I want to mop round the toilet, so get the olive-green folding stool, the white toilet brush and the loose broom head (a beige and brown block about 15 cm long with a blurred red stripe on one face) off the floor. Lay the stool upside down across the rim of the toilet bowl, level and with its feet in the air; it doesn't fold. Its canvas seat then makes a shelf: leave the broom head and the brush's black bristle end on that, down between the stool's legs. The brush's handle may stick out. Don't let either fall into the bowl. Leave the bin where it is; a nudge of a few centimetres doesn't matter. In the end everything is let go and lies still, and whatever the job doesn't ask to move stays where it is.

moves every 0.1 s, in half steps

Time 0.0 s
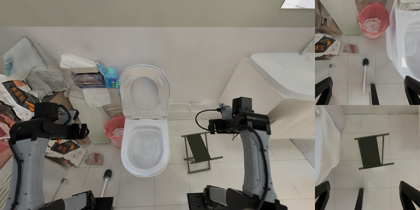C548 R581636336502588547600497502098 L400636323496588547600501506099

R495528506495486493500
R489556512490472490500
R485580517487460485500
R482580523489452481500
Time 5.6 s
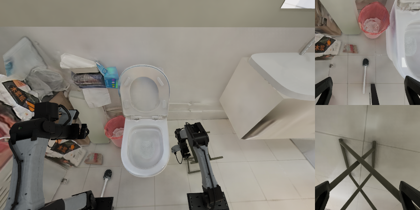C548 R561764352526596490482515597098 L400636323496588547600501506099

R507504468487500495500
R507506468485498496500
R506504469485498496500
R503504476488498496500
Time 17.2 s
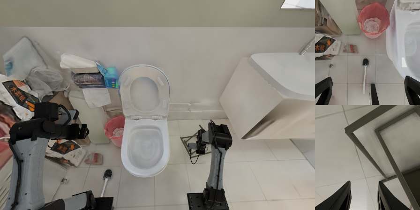C548 R590759354516598508516490598040 L400636323496588547600501506099

R451510531509546489506
R453520530509552489500
R461530517505556489500
R464538508505558489500
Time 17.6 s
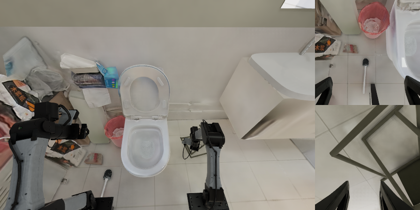C548 R582760362522597512536481591044 L400636323496588547600501506099

R465536505505556489500
R464534508506556488500
R464534511508554487500
R464534511510554486500
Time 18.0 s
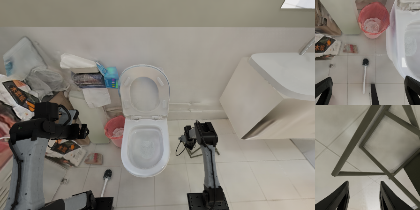C548 R575763367529595511556473578044 L400636323496588547600501506099

R464536508511554485500
R467536506513554486500
R468536507513554486500
R483528497506540488500
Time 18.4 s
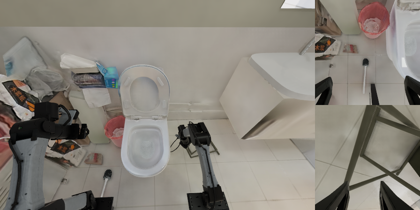C548 R569766372536592512572464560044 L400636323496588547600501506099

R485526496508538487500
R487524492506534488500
R483528497508532487500
R485526493505522489500
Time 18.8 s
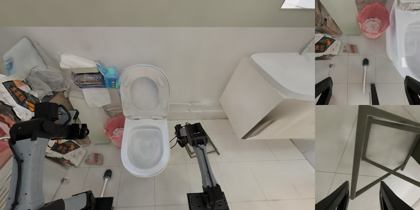C548 R566767374541590511579459546044 L400636323496588547600501506099

R490524490503520491500
R493522490502518492500
R494524495503518491500
R489524495505518489500
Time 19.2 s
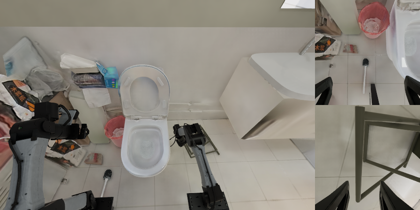C548 R565768375544589511582456537044 L400636323496588547600501506099

R487524492505518489500
R489524488502514492500
R495522486499510491500
R503520486497506492500
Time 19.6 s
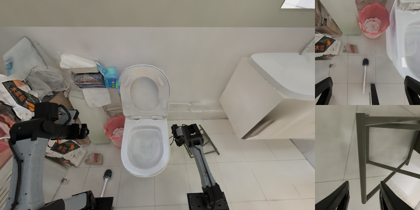C548 R562769376546588511583454530044 L400636323496588547600501506099

R504518485497504492500
R504518485495502493500
R503518486495500493500
R501516487497500495500
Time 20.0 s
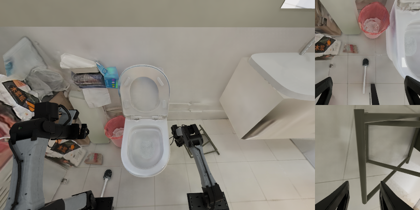C548 R563770375547588509583452529044 L400636323496588547600501506099

R499510491
hold
hold
hold
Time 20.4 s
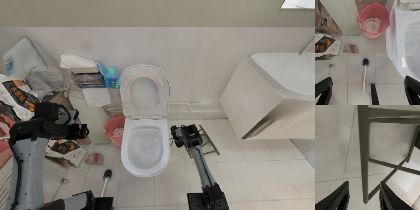C548 R563771374548587509582451530044 L400636323496588547600501506099

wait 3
R511520502
R521542505500498500500
R528558505
R529558504
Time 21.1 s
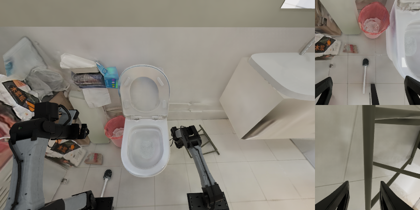C548 R564777374549587508582451531044 L400636323496588547600501506099

R531546506
R521524512
R514516520
R513516518
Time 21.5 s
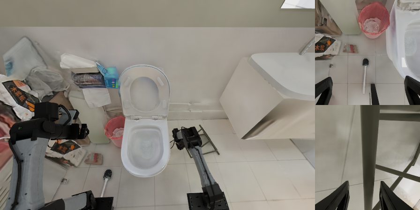C548 R567782374549587508582451531044 L400636323496588547600501506099

R513520515
R516522506
R517520503
R516518506
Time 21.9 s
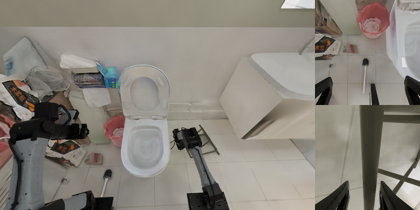C548 R568785374549587508582451531044 L400636323496588547600501506099

R516516509
R514512510
R510508508
R507504507
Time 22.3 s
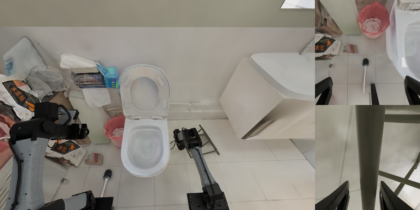C548 R569787375548587508582451531044 L400636323496588547600501506099

R506502508
R506502505
R506504505
R505504504
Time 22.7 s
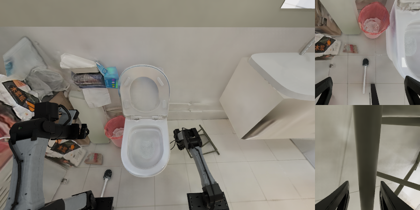C548 R570787375548587509582451531044 L400636323496588547600501506099

R506504501
hold
hold
hold
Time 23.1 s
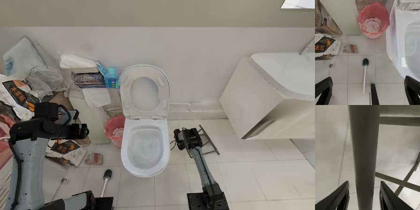C548 R570787375548587510582451531044 L400636323496588547600501506099

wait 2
R499498498498500501492
R499498498498500501492
R499500498497500499484
R499498498497500499484
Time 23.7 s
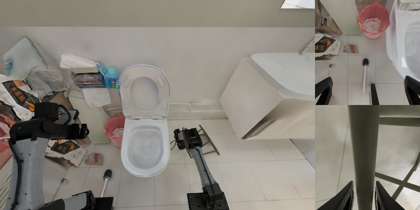C548 R570787376548587510582451531028 L400636323496588547600501506099

R499500498498500501484
R501500494497500499485
R501500494497500499487
R498502494498500501491
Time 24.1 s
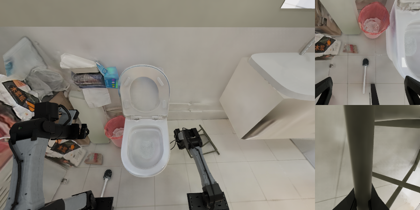C548 R570787376549587510582451531010 L400636323496588547600501506099

R498502494498500501492
R498500494497500499493
R498500494497500499495
R498500494497500499495
R504474495496500505492
R508448494494500512492
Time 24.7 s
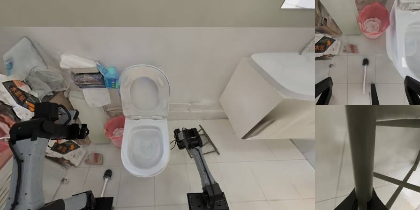C548 R570787375548587510582452531008 L400636323496588547600501506099

R516414491490502521492
R522382500488506528492
R529362507489510534492
R532358504488512535492
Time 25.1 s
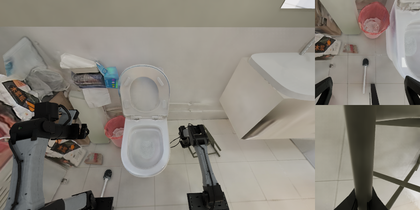C548 R574775373534594502589467531008 L400636323496588547600501506099

R535360498489518534492
R535362495489520534492
R536366489492524535492
R537368487492526535492
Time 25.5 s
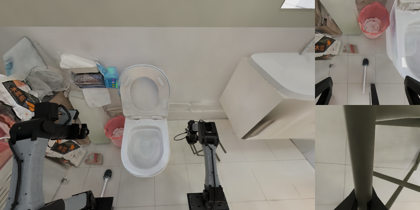C548 R580760372515599494597487522008 L400636323496588547600501506099

R537370487494530533492
R534374489496532532492
R531376488497532531492
R531374488500534532492
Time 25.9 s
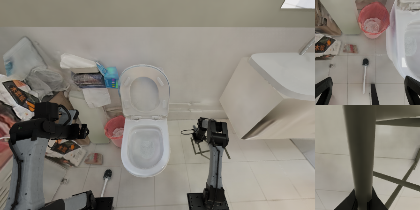C548 R586748369495599490600506508008 L400636323496588547600501506099

R529374490500536532492
R529374492502538530492
R528376495505540528492
R527376496507540527492
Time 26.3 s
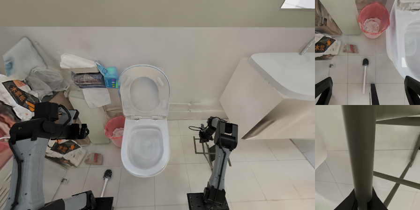C548 R591738365477597491597522490008 L400636323496588547600501506099

R527376496509542528492
R528374498511542526492
R519392504511530516492
R512410514511518505492
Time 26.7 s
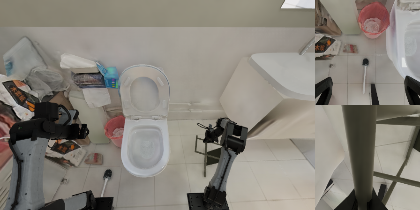C548 R596730362462592496589535472008 L400636323496588547600501506099

R505424521511508498492
R504432524513504494492
R504432524513504494492
R505432525513504494492
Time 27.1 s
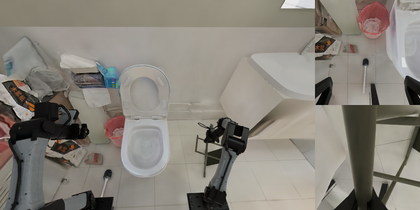C548 R596728362462592496589535470008 L400636323496588547600501506099

R504436524513502494492
R505448521511502495492
R504464517508500497492
R505484511
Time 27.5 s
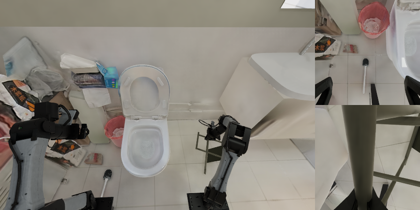C548 R596721364463593500589535471008 L400636323496588547600501506099

R505496507
R503502505
R503502505
R503502505
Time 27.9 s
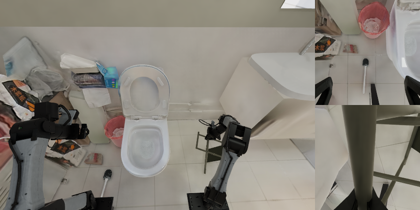C548 R596720364463593500589535471008 L400636323496588547600501506099

R503504505
R502506503
R501506502
R501506502
R502506503
R502506503
R501506502
R501506502
R502506499
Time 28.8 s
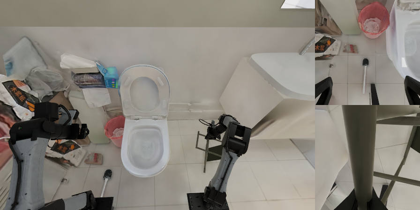C548 R596720365464593501589535471008 L400636323496588547600501506099

R502504499
R501504497
R499504498
R498504497
R495472493501514504492
R493438490503526508492
R488404486505540514492
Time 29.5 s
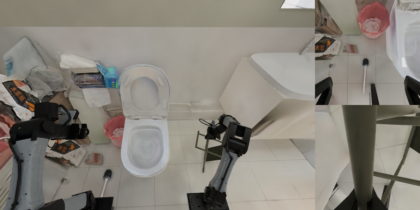C548 R596719365463593503587536467008 L400636323496588547600501506099

R486368483507548514492
R487350485510554515492
R487350485511554516492
R480358482510554518492
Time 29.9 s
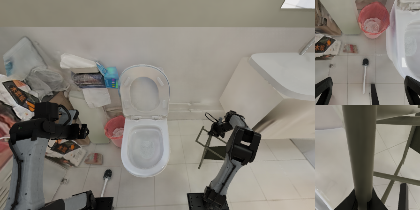C548 R596698363462591518576542450008 L400636323496588547600501506099

R475368478508554522492
R471372476509554523492
R471370476510554525492
R474366479514552524492
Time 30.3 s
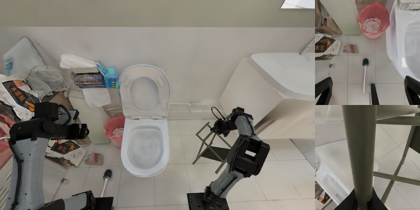C548 R593680360463587531558548434008 L400636323496588547600501506099

R476364483518552522492
R474366484522550521492
R473366485524550520492
R468366486526550521492
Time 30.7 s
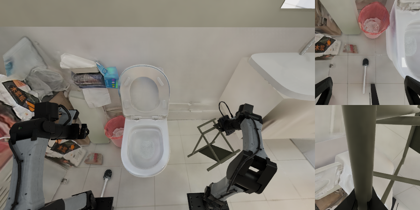C548 R591660355468583546537556426008 L400636323496588547600501506099

R465366488531548520492
R462368487531546517492
R458366492535544515492
R452364494540544512492
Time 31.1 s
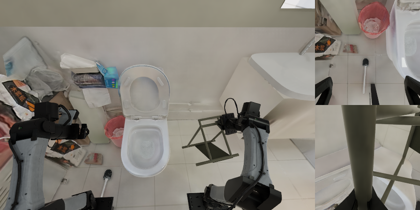C548 R585643349477577560516563424008 L400636323496588547600501506099

R452358494545544508492
R441358495551540506492
R436356498557536505492
R436372506558528503492
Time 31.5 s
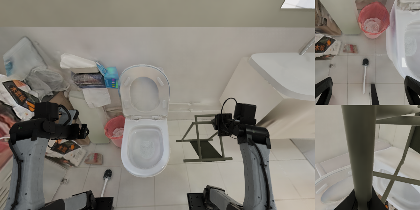C548 R572629341485570570505571430008 L400636323496588547600501506099

R441386514557522502492
R454402525556520503492
R452410529554518504492
R446408528557516505492
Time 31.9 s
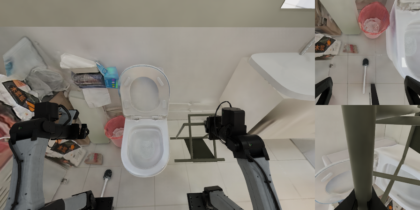C548 R560626336488565575505575435008 L400636323496588547600501506099

R454404529558514506492
R449398528560512510492
R443396527562512513492
R450398530562514513492
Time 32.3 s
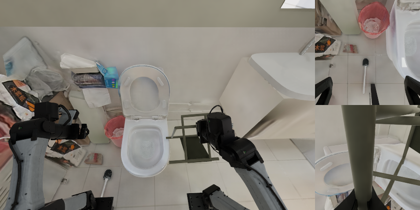C548 R549625333487560579511580441008 L400636323496588547600501506099

R442400528561512518492
R439400525562514523492
R441398524562514523492
R435400518560514527492
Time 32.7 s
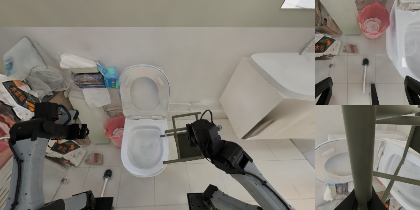C548 R537625330484553583517585449008 L400636323496588547600501506099

R434400517559516530492
R430402514558516531492
R425410515554518533492
R423416512551518535492
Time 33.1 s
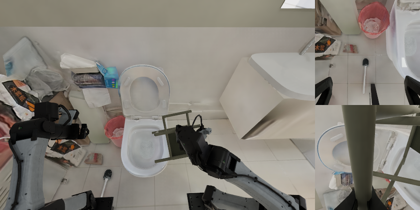C548 R524623327479542588520590461008 L400636323496588547600501506099

R426418510549520536492
R427420507548520537492
R427422504545520537492
R431424502542518536492
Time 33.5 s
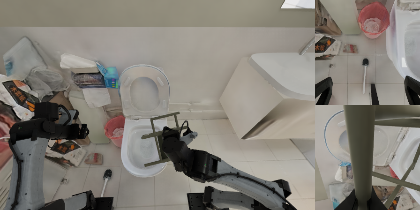C548 R509623325475532591519594472008 L400636323496588547600501506099

R432424501542518536492
R441422502541520538492
R450426501535520537492
R466428504529518536492
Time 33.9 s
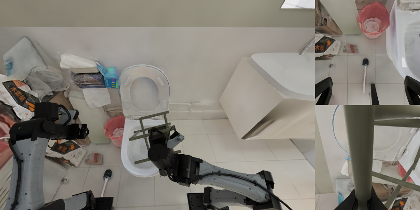C548 R496622323473521594517597483008 L400636323496588547600501506099

R480432502527518535492
R487434502526518533492
R490438500522516531492
R491444501519516531492
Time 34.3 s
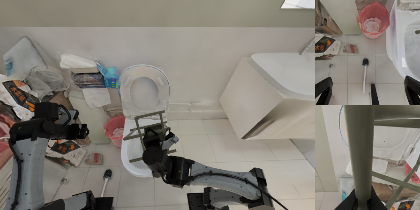C548 R491621322474515595515598488008 L400636323496588547600501506099

R494446499518514529492
R494448499516512530492
R496448498516512530492
R496450498516510530492
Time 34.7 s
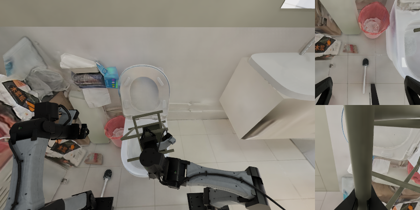C548 R489621322474512596514599491008 L400636323496588547600501506099

R497452499513510530492
R503454501512510528492
R507454500512510528492
R510452500510510529492
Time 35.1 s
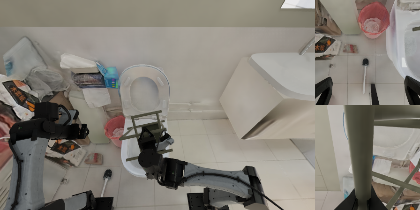C548 R487620322475510596513599493008 L400636323496588547600501506099

R510454500509510528492
R510454500509508528492
R507458500508506526492
R504460499508504526492
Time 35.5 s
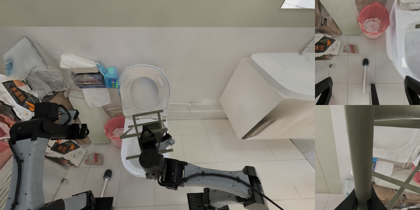C548 R489619322478508597512599495008 L400636323496588547600501506099

R502466499505502525492
R497470499504500524492
R496476498504498519492
R494480499501496516492
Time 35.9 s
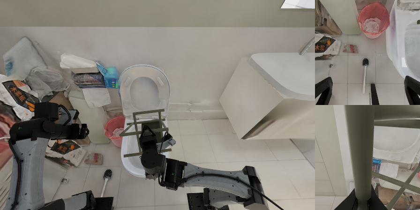C548 R489616322480505598505600496008 L400636323496588547600501506099

R494486499501496512492
R494492499500496507492
R494494499499496506492
R494496499
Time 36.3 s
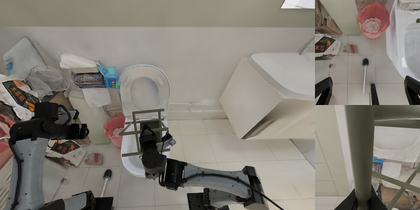C548 R489615322479504598503600497008 L400636323496588547600501506099

R494496499
R497496499
hold
hold
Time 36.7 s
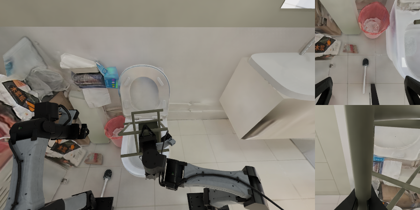C548 R488615322478504597501600496008 L400636323496588547600501506099

hold
R503496501
R503496501
R503496501
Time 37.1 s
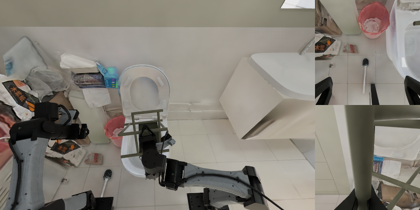C548 R488616322477504597502600496008 L400636323496588547600501506099

R503494501
R503494501
R503494501
R503494501
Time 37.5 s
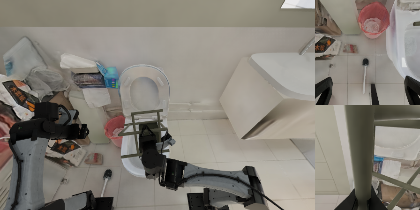C548 R488615322477504597502600496008 L400636323496588547600501506099

R503496501
R503496501
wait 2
R499526513501502502492
R494554523
R492554520
R491578526500500500492
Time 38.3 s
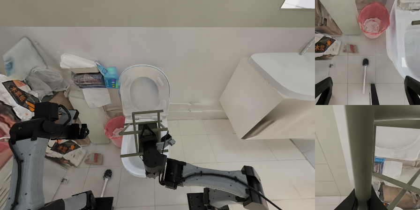C548 R489618324479503598499600497008 L400636323496588547600501506099

R490592528
R489578522
R489584522498498501492
R490586521
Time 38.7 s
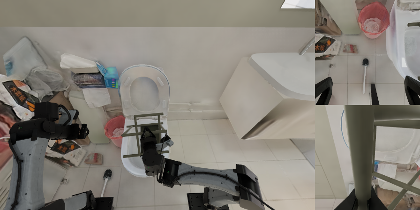C548 R488629327480504598501600496008 L400636323496588547600501506099

R495568518500498507492
R495576506
R495576496
R497568492502498506492
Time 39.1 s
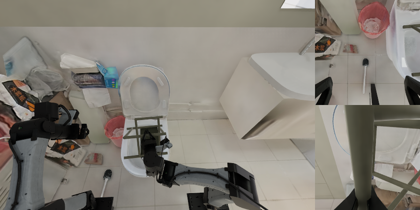C548 R488638329480504598500600496008 L400636323496588547600501506099

R500562486
R501550477
R502546472
R501550473
